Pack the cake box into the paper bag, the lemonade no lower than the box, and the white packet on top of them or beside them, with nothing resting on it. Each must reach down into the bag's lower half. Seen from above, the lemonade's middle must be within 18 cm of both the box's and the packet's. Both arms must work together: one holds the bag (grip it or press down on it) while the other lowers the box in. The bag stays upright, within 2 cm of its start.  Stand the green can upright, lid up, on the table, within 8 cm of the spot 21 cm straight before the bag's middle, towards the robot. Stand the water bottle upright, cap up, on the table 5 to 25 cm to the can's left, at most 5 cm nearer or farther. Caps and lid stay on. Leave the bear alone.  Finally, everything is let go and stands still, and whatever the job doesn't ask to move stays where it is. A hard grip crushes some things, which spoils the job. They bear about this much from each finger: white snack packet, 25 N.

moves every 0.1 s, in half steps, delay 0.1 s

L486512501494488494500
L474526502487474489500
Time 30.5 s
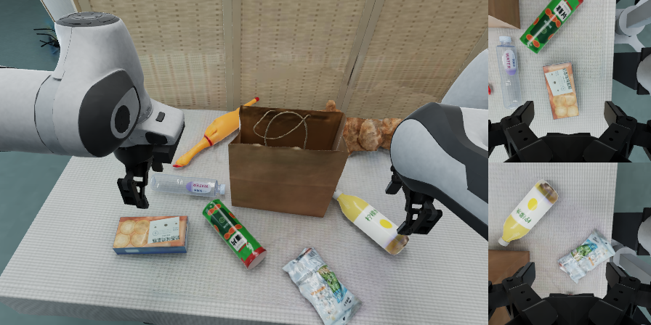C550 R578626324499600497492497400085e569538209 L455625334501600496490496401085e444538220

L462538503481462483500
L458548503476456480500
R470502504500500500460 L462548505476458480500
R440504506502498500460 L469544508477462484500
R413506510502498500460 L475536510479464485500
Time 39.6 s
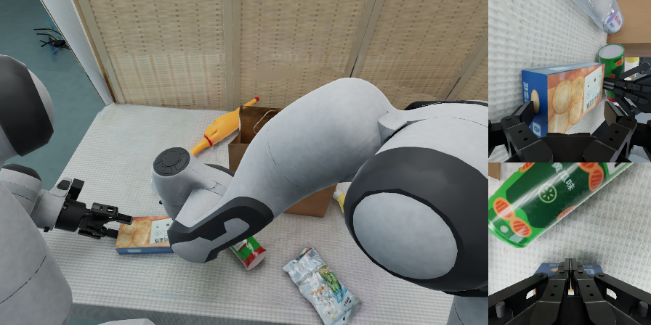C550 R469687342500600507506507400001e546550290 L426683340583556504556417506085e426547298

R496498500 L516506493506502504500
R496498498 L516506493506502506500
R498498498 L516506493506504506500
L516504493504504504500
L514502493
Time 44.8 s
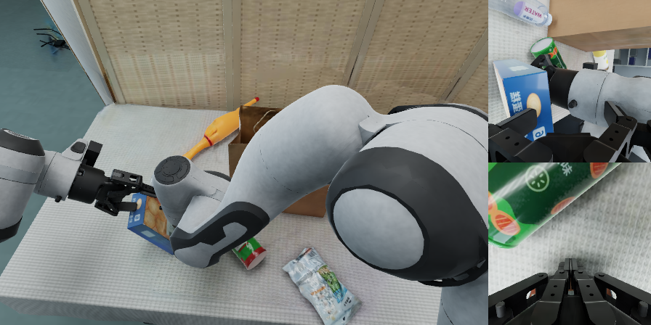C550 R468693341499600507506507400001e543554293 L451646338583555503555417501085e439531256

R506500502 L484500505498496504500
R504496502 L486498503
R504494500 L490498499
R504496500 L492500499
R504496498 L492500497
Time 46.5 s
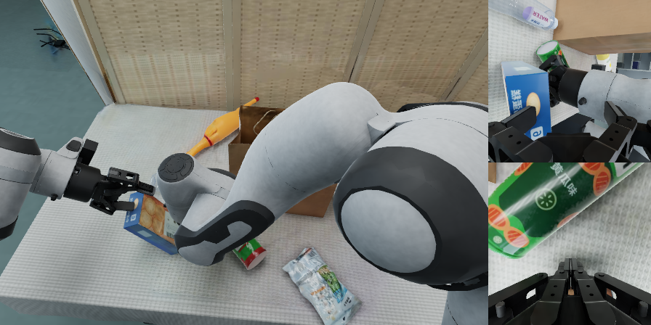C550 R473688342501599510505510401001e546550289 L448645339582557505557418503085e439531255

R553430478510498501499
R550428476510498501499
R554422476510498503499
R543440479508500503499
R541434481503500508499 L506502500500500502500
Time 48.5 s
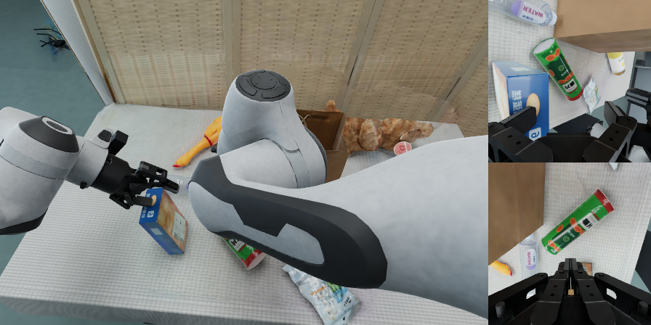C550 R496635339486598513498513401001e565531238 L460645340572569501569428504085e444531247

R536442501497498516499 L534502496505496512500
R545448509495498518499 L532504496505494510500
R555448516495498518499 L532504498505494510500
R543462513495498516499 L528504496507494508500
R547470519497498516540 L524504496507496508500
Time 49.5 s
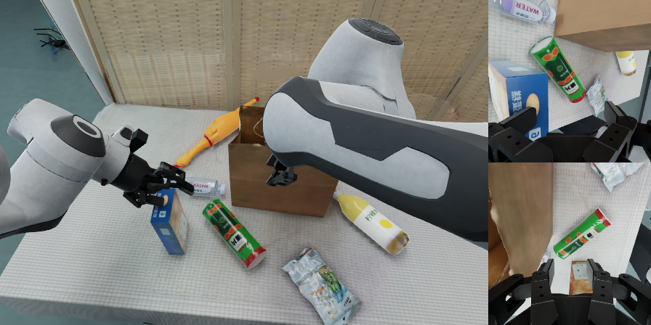C550 R519622345474596509493508401042e572532230 L467646340566575500575434504085e446531243

R567488535495498520500 L512500497506494502500
R552490530497498516500 L510500497506494502500
R555490536497498516500 L510492497506494502500
R557492540497498518500 L512482497506494500500
R565492545497498520500 L510472495
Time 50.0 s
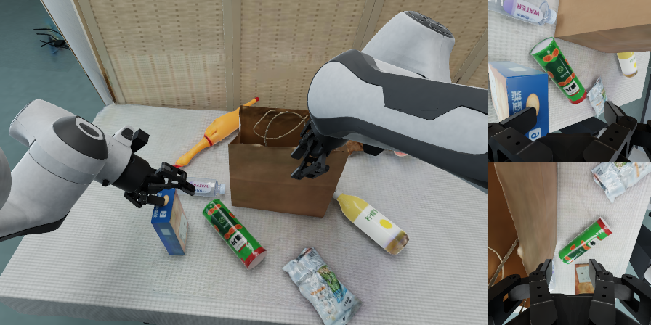C550 R533620349467594507491505400045e574532231 L468645340565576502576435504085e446531242

R551496542497498516500 L508474497
R556498548497500516500 L506472496
R556498550497500516500 L506472496
R566498555497498518500 L506470496
R552498548497498516500 L504476494
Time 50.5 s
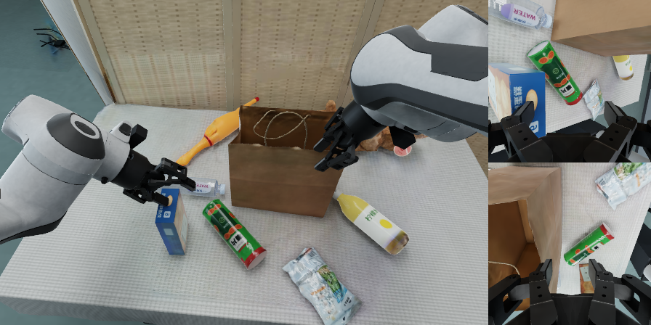C550 R545619354461592506490502401045e576531234 L468641341565576504575435505085e446532237

R556498552497498516500 L498480494499502508500
R560498554497498518500 L490486495497502518500
R564498556497498518500 L484488495498502524500
R556500552499500516500 L482490499500502522500
R533502542501498512500 L474490502500500530500e530506476
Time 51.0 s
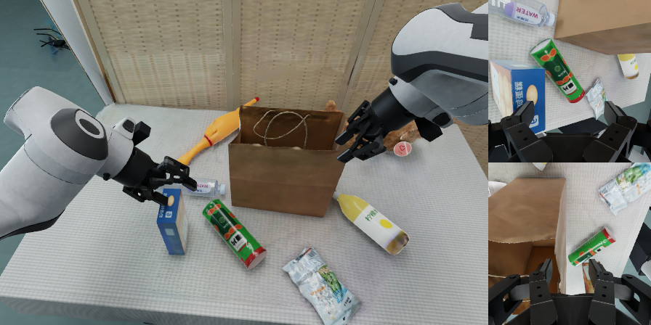C550 R558618359454589504488498401045e576531241 L468640340560580503580440505085e447533234

R510502531503498510500 L466492504499500538500e536508475
R494502525503496508500 L462494505499500544500
R491500521503496508500 L460492505499500548500
R491500519505496508500 L462494507499500548500
R491500521505496508500 L464498507499500548500
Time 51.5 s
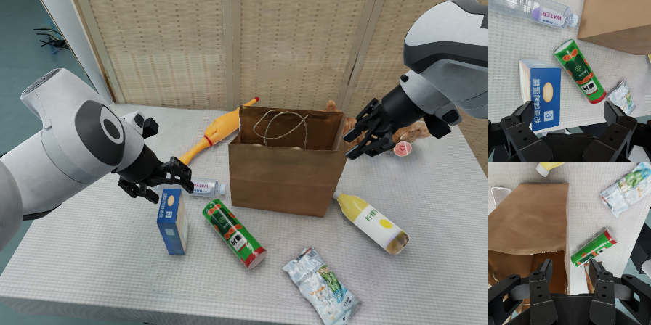C550 R561618362453588503488497401045e577531245 L464641340539592502592461506085e452534231

R495502518502498506500 L470504506499500548500
R499504514 L478510508499500544500
R503502508 L482508505498500534500
R502500504 L486508505498502526500
L486510505498502522500
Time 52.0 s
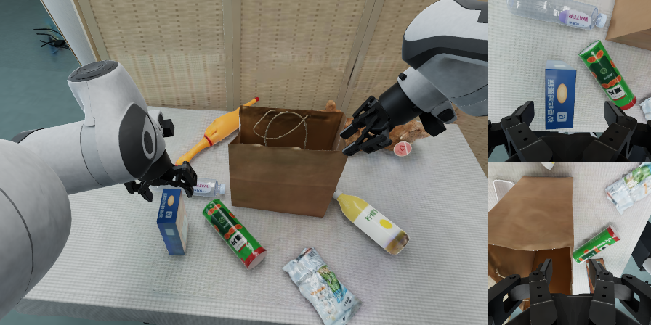C550 R560619364450587503489498401045e576531247 L462643340514599501599486506085e458535229

R500496496 L488512507500500522500
R500496496 L490516507500500524500
R498498494 L490514507499500518500
R498498496 L490510505497500512500
R498498496 L488508505496500506500
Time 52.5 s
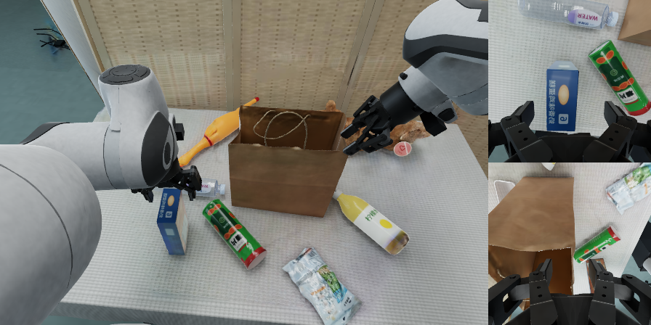C550 R560618364450586503489498401045e576531248 L462645340502600501600498506085e460535229

R500498496 L486506507
R500498496 L486506507
R500498496 L488506507
R500498496 L492504507
R500498496 L498504506
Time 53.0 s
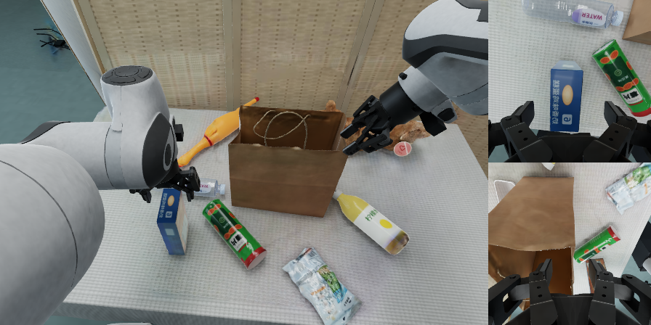C550 R560618364450587503489498401045e576531248 L460645340500600500600500506085e461535230

R500498496 L501500508
R500500496 L503498508
R500502496 L502496506
R500502496 L502496504
R500504496
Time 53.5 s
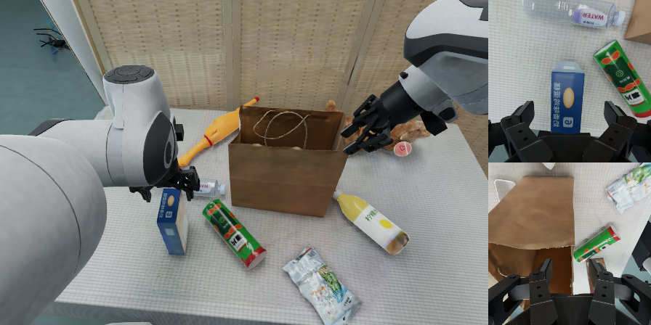C550 R560618364450586504489498401045e576531247 L460646341500600500600500506085e461535232

R500504498
hold
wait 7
R490518501 L495512490500506500500
R480534499 L493520486500510500500
R478536500 L493524484500510500500
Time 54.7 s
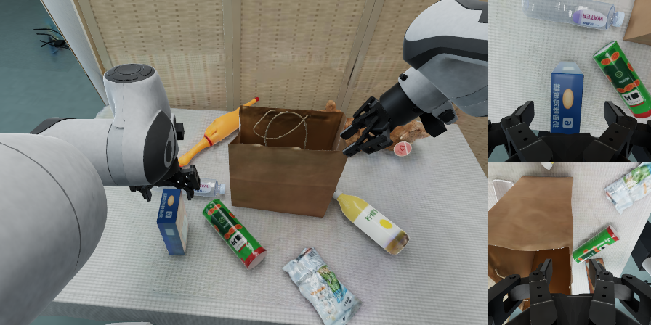C550 R560619364450586503489497401045e576531247 L460646341500600500600500506085e461535232

R476540500 L495528488502510500500
R478538504 L498530494504508500500
R480534507 L500530498504508500500
R481530509 L502530498502508498500
R483528511 L502528500502508498500
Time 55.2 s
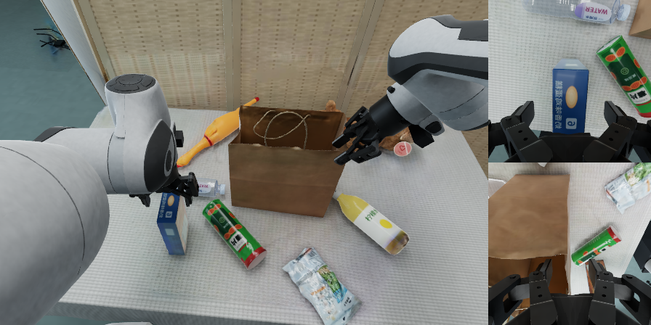C550 R556625362450586504488497401045e576531247 L459649339499600499600501505085e461534233

R487522513 L502522502502508498500
R487524515 L502522502504508498500
R487526515 L502524502504508498500
R487526515 L500526500504508498500
R489524515 L502524500502506498500
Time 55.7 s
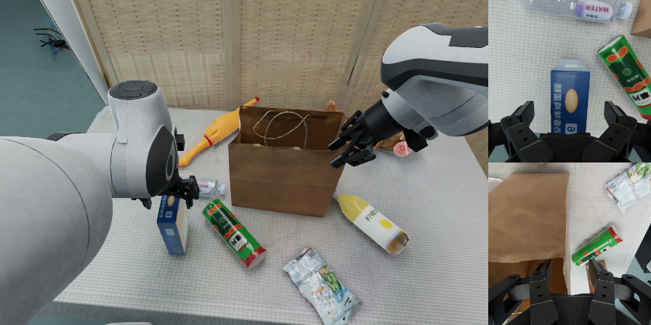C550 R555627362450586504487497401045e575531247 L459652339499600499600501504085e460534235

R489522515 L502520500502506498500
R491518515 L502516500502506498500
R493516515 L502512502504506498500
R495514514 L502510502504506498460
R495512514 L500510500504506498460
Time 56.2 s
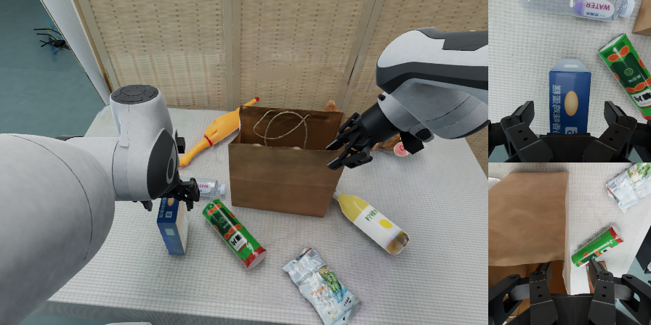C550 R554629362450586504487497401045e575531248 L459654339499600499600501504085e460533236

R495512514 L502510500502506498460
R497508512 L502508498502506498460
R501502510 L504506500502504498460
R503496508 L504502500502502498460
R502492506 L504502500500500498462
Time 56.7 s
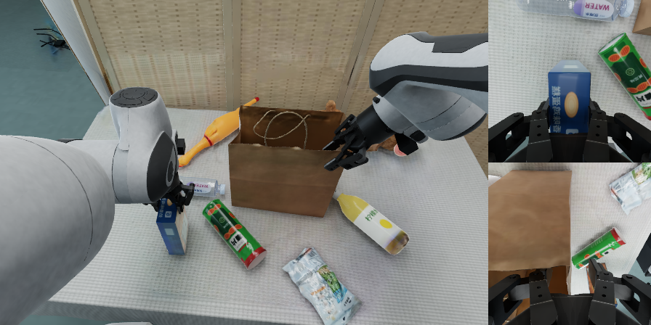C550 R553631364450587504489498401045e575531251 L459655339499600500600501502038e460533236

R502492502 L504504500500500498462
R500496498 L504504498500500498462
R500498496 L504502498
R498500494 L504502498
R498500494 L504502498
R500500494 L504502498
R500500496 L504502500
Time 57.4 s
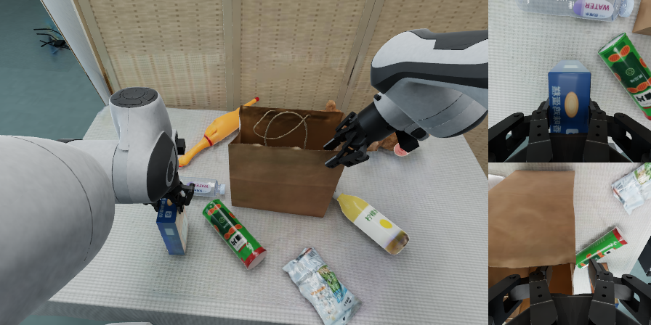C550 R553630364450587504489498401045e575531251 L459655339499600500600501502038e460533236

L504502498
L504502498
L504502498
L504502498
L504502498
L504502498
L504502500
L504502498
L504502498
L504502498
L504502498
L504502498
R500498500500502500460 L508474501
R500498500500502500460 L512444503
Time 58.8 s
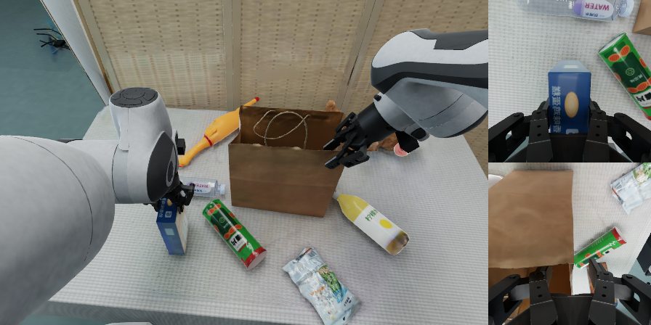C550 R553630364450586504489498401045e575531251 L459655339499600500600501502038e460533236

R500498500500502500460 L516414505
R500498500500502500471 L512416505
R500498500500502500487 L511398507
R500498500500502500495 L508388503
L508378501
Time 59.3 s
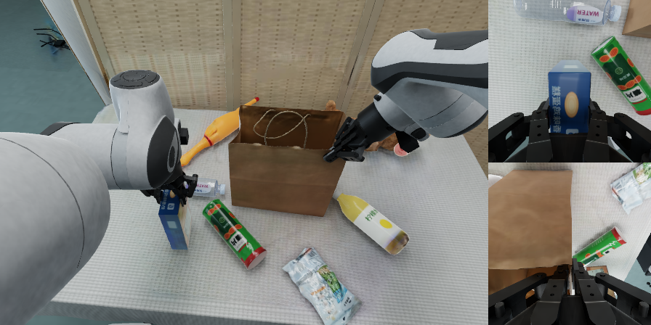C550 R553630364450586504489498401003e575531251 L462645341500600499600500500038e460534232

L506398500
L504396500
L504392498
L506382500
L502402498
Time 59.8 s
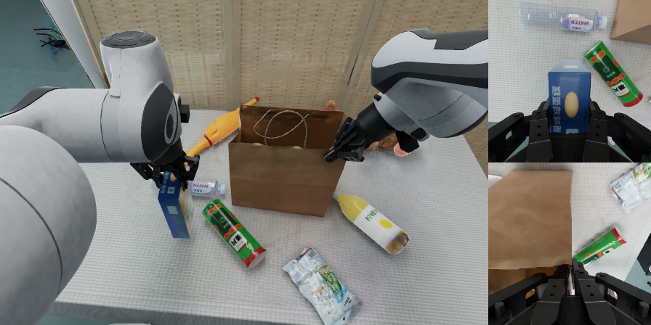C550 R553630364450586504488497401003e575531251 L464630342501600500600499499038e461536227

L500398498500498504490
L500394496
L500382496
L494400494500498506490
L492396495500498506490
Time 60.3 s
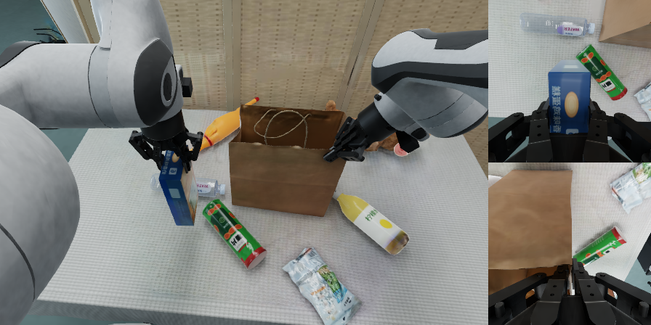C550 R553630364450586504488498401003e575531251 L468616344503600500600497498038e461537226

L491394493501496508490
L493382492501498508490
L489402491501496508490
L491398493501496508490
L493394492499496508490
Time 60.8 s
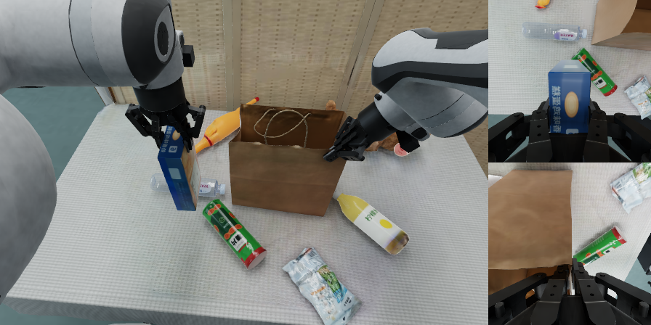C550 R553630364450586504488498401003e575531251 L470602346504600501600496496038e460537225

L498384494499496508490
L494404494499494510490
L502406504499494510490
L513410513497494508490
L526404520495494508490
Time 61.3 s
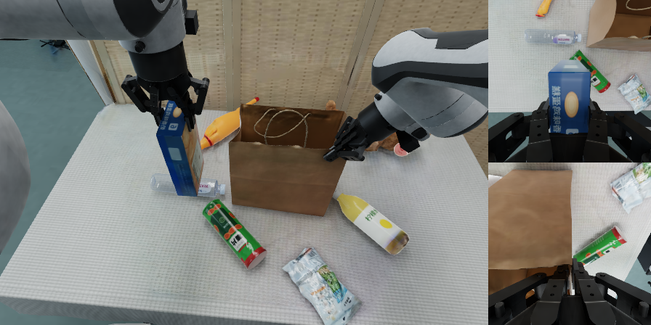C550 R553630364450586504488498401003e575531251 L473588346504600502600496493038e460536227

L542412531495494508490
L555422538495492508490
L563432544495492510490
L567448545495494510490
L568460547495494510490
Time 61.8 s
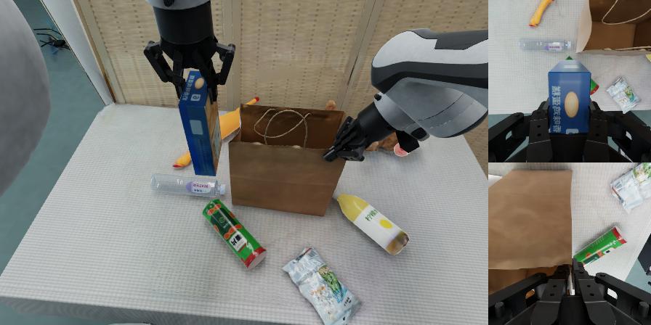C550 R553630364450586504488498401003e575531251 L485579353504600502600496491038e460534236

L568468547495494508490
L542470533495492508490
L543472535497492508490
L547472537499492508490
L559472542499494508490
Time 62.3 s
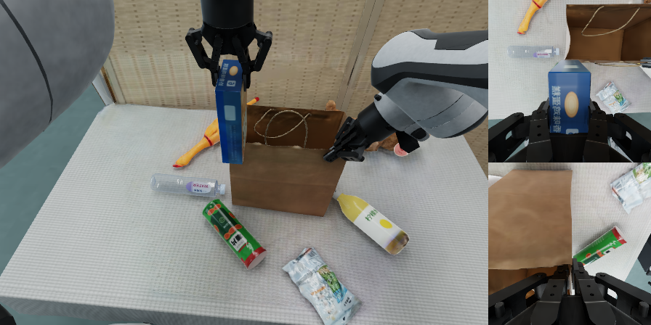C550 R553630364450586504488498401003e575531251 L497579361504600500599496490038e459532248

L544472531501494508490
L549472537501494508490
L551474542501492508490
L562472552503492508490
L547472541503492508490
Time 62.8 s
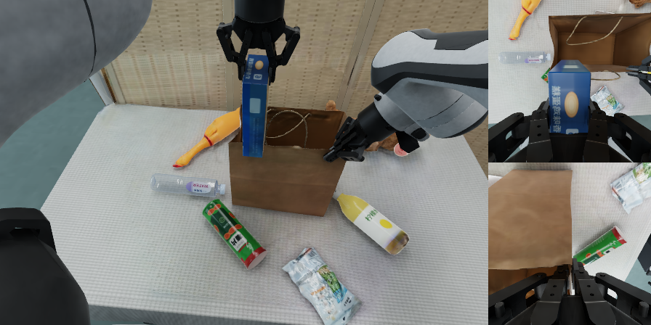C550 R553630364450586504488498401003e575531251 L510579367502600499599497488038e458532261

L551474544502494506490
L554474548500492506490
L558472550502492506490
L545470541500492506490
L539470537500492504490
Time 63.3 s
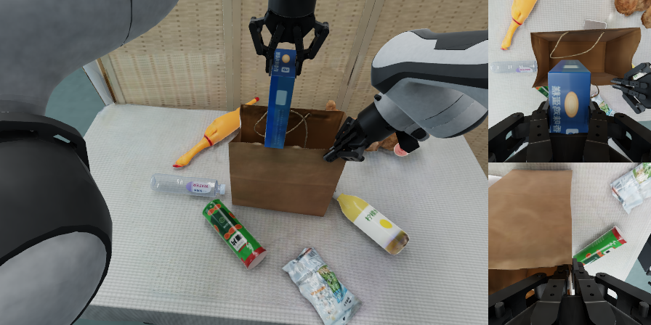C550 R553630364450586504488498401003e575531251 L523580375502600500599498486038e458534274

L526470532500490506490
L520468529500488506490
L516466523500488506490
L509466519500490506490
L503464518502490506490
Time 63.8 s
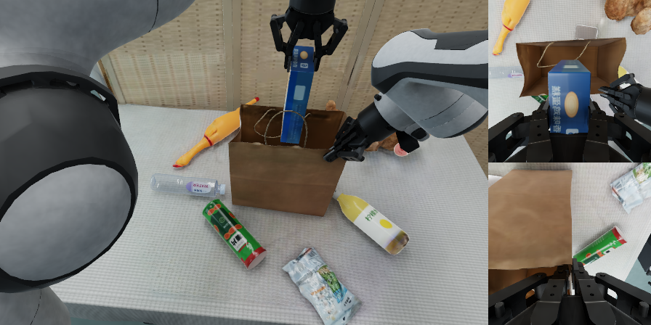C550 R553630364450586504488498401003e575531251 L531581380503600499599497486038e459538285

L499466516502490506490
L497466514502488506490
L497466512503488508490
L497466512503488508490
L493466509503488508490
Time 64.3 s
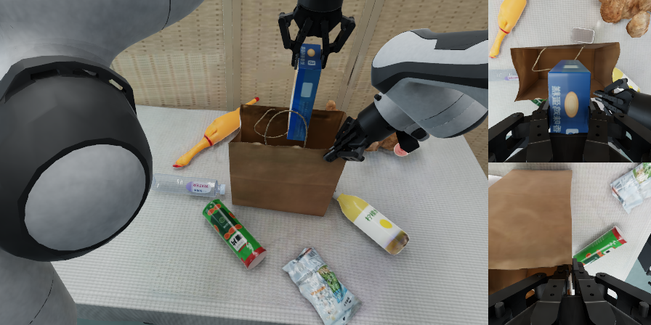C550 R553630364450586504488498401003e575531251 L534581382503600499599497486038e461540290

L488466507502488506490
L482466505502488506490
L478464504502490506490
L476464504503490508490
L476464502503490508490
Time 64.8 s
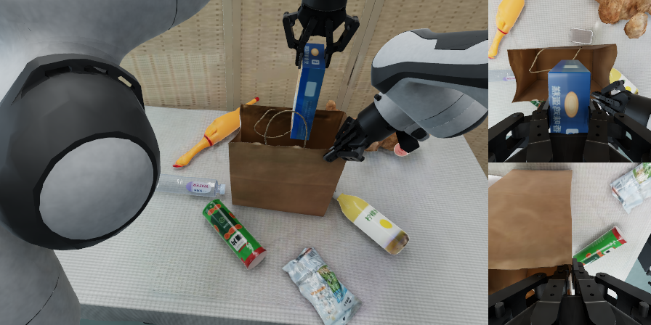C550 R553630364450586504488498401003e575531251 L535581382502600499599498487038e461541292

L482470501502490506490
L490480501502494502490
L496492500
hold
L500504500
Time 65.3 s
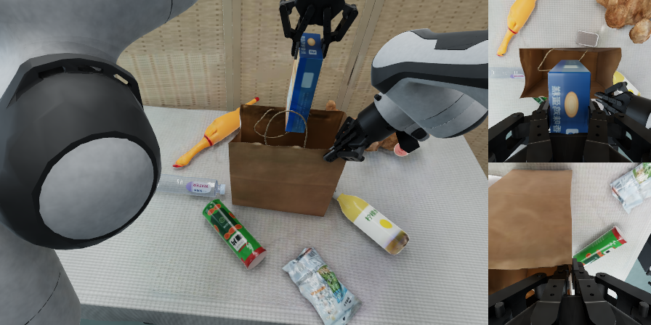C550 R553630364450586504488498401003e575531251 L532577383500600500600500491038e462541292

L500504500
hold
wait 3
L502528502
L506558504502500496490
L508572503
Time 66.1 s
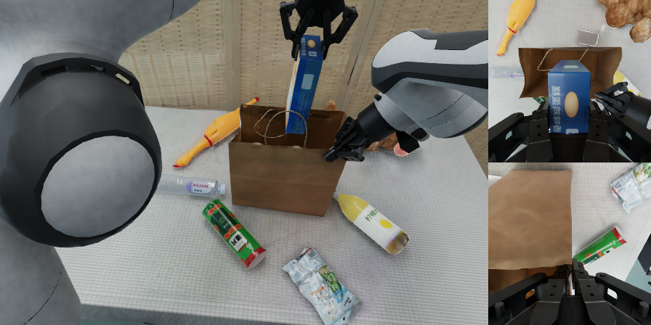C550 R553630364450586504488498401003e575531251 L533579383500600500600500491038e461542292

L504592500
L497598490
L495588486
L489588485
L483588485502500498490
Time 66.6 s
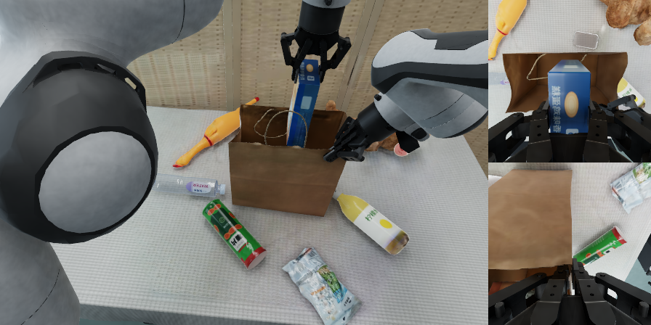C550 R553630364450586504488498401003e575531251 L536594386501600500599499490038e461541292

L479582485
L475586486502500500490
L473590488504500502490
L471582490
L471586492
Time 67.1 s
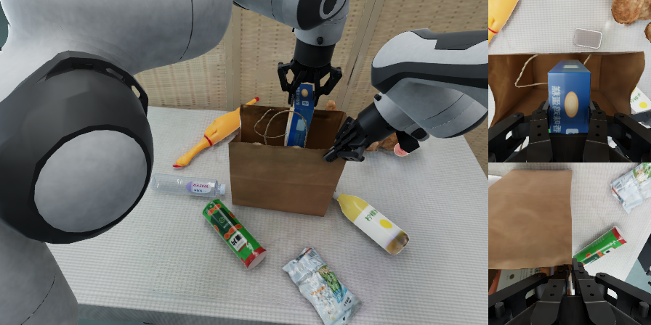C550 R553630364450586504488498401003e575531251 L536610385501600500599499489038e460541292

L471588492
L471582494
L473586494
L476592498
L478588500
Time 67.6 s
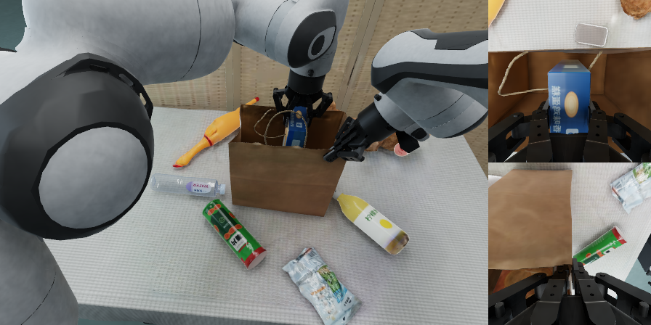C550 R553630364450586504488498401003e575531251 L535627384501600501599499489038e459541293

L482594501
L486592501
L488576501
L488568501
L486558503
